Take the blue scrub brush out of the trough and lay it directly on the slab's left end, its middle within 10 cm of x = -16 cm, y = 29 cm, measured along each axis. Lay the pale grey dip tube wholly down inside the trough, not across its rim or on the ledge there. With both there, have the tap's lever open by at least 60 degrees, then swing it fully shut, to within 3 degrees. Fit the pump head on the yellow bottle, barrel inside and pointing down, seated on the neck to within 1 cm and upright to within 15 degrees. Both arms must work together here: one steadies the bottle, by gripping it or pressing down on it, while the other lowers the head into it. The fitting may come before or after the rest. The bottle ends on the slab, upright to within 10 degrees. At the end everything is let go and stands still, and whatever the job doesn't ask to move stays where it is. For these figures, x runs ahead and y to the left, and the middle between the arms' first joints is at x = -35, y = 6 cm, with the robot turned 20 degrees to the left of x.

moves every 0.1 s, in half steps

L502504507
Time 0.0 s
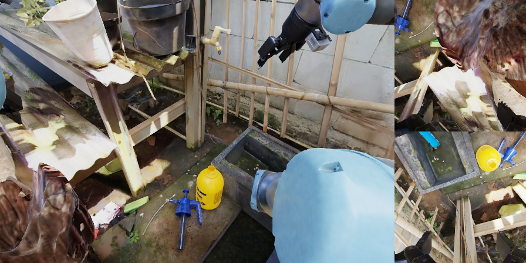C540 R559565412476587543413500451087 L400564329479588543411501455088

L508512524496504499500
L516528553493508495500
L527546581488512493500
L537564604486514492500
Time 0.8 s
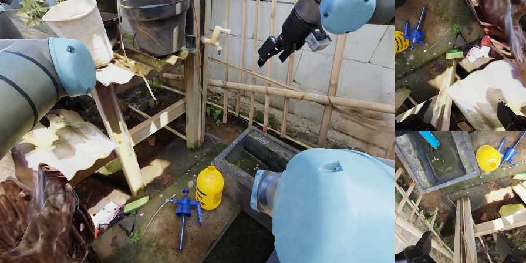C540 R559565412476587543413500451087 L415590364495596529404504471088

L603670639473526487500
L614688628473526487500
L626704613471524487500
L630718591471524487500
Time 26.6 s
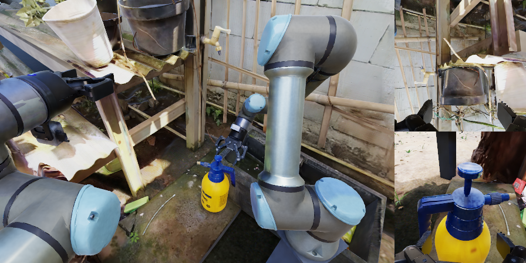C540 R533681407456560433415497553087 L443551362516519597402496517088

R567536520532472512500
R585544524537464514500
R601546528542458514500
R610548532542454512500
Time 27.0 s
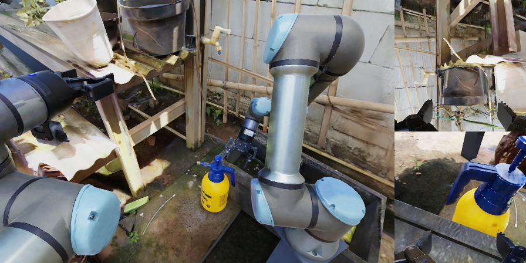C540 R549689412465572440407479530087 L443551362516519597402496517088

R612544533541452510500
R611538530536452506500
R604532525533456504500
R592524523526462504500
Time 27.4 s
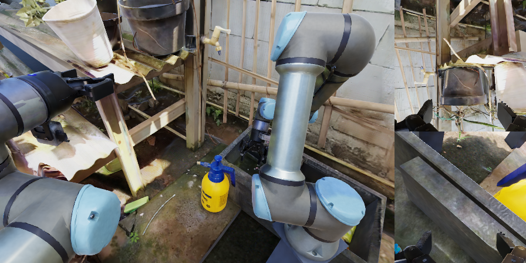C540 R569696418478583449404472496087 L443551362516519597402496517088

R573518517519470501500
R546510509511480500500
R519504501504490500500
R504500500
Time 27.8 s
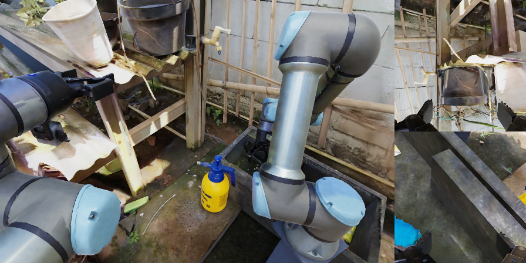C540 R577698420483587453405473483087 L443551362516519597402496517088

hold
hold
hold
R503506499503496499500
R512520502507486498500
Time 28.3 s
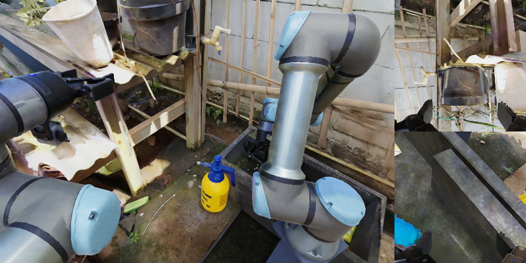C540 R577698420484587454406473481087 L443551362516519597402496517088

R523538502512468496500
R535554505517452496500
R543564504518440492500
R551564507520432488500
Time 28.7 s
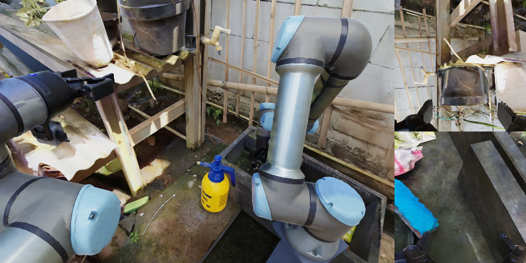C540 R584707422501592461415480451087 L443551362516519597402496517088

R551558507518428486500
R551548507515426484500
R549536506511430483500
R543524504508436479500
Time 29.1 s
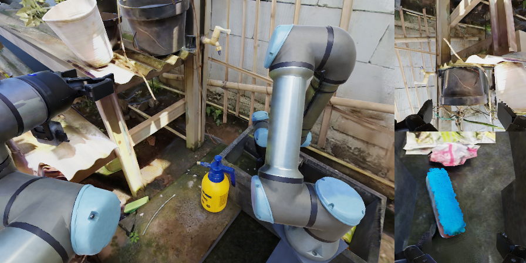C540 R593715424525594476444494417087 L443551362516519597402496517088

R535514503505446481500
R525508501504460484500
R517504500501476492500
R508502497500490496500
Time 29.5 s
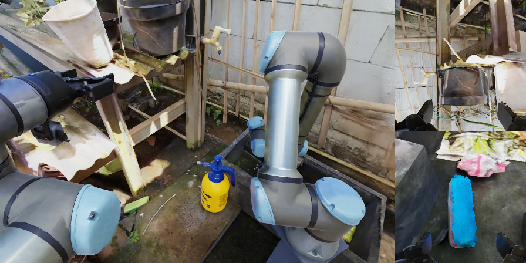C540 R598716425537592486464500407087 L443551362516519597402496517088

R501502496
R500502496
R497502497
R497502497
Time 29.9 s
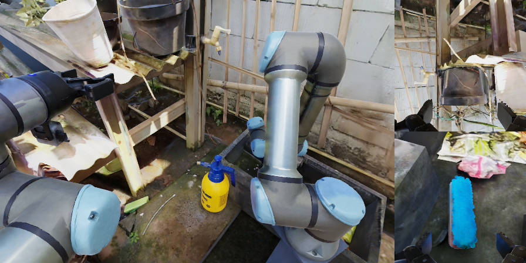C540 R598716425538591486465500406087 L443551362516519597402496517088

hold
hold
hold
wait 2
R508510497500498500480
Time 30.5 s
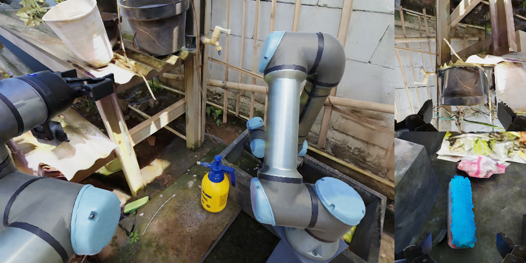C540 R598716424538591486465500406087 L443551362516519597402496517088

R516518493500496500480
R521526491500496500482
R520524493500496500500
R520526493
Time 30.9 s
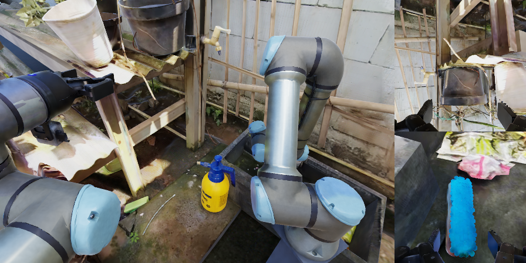C540 R601721423538591487467500406068 L443551362516519597402496517088

R523524492500496500500
R521526491
R516516493
R512518496
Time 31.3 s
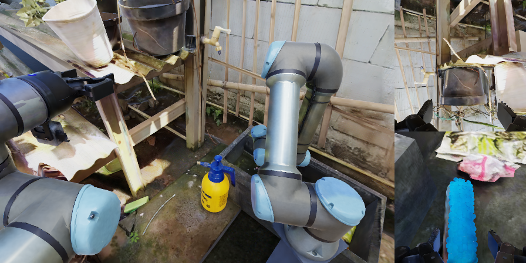C540 R604725422538591487469500405068 L443551362516519597402496517088

R511522498
R514530497
R515530499
R515528499
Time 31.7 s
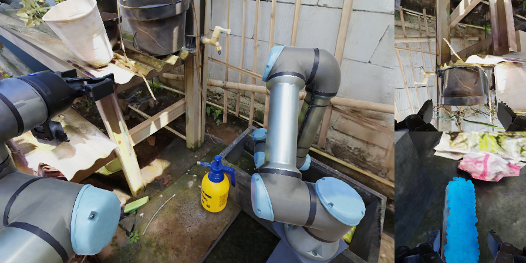C540 R606730421538591487469500405068 L443551362516519597402496517088

R513526499
R511522498
R511520498
R509516499
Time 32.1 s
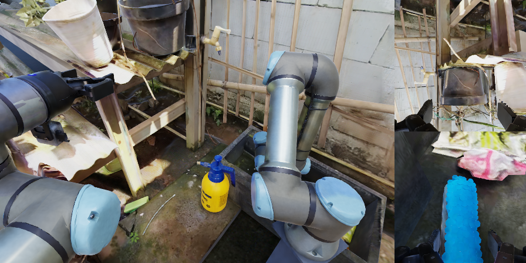C540 R608734420538591487469500405068 L443551362516519597402496517088

R508512501
R504506501500498500460
R503502503500498500460
R501500503500498500460
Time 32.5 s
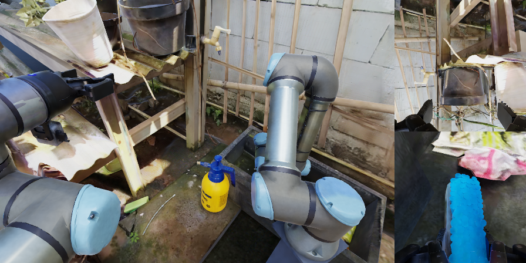C540 R608735420539591487469500405050 L443551362516519597402496517088

R502500501500500500460
R502500501500500500460
R502500501500500500460
R500500500500500500460
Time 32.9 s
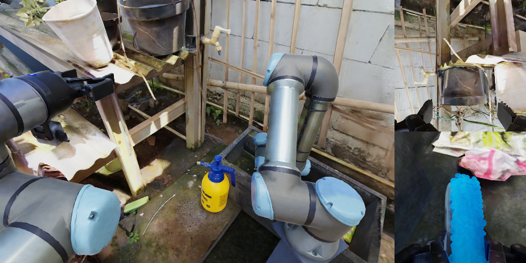C540 R608735420539591487469500405048 L443551362516519597402496517088

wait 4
R500488500
R500476500
R499466502
R501464503
R501464503
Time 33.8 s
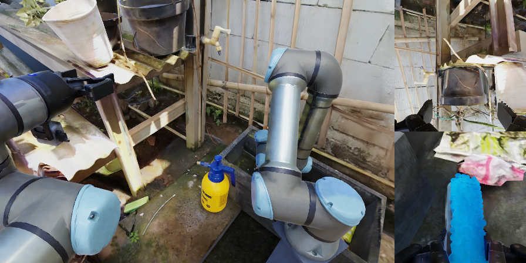C540 R608730420539591487469499405048 L443551362516519597402496517088

R500464500
R499464502
R499470502
R501482503
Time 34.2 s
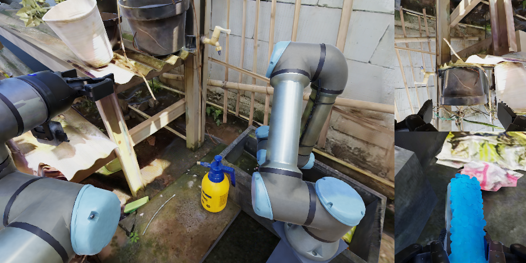C540 R609724420539591487469500405047 L443551362516519597402496517088

R500494500
hold
hold
R493492508
R470472523507498498490
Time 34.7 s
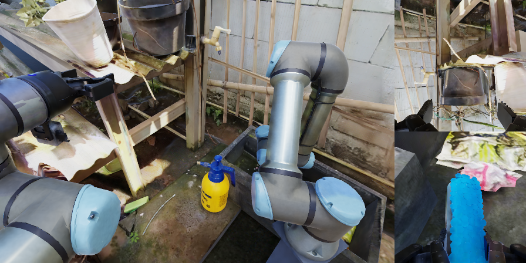C540 R608723421539591487469500405047 L443551362516519597402496517088

R434442543511498498490
R394410558516496498490
R356382562519496496490
R323356552524494499490
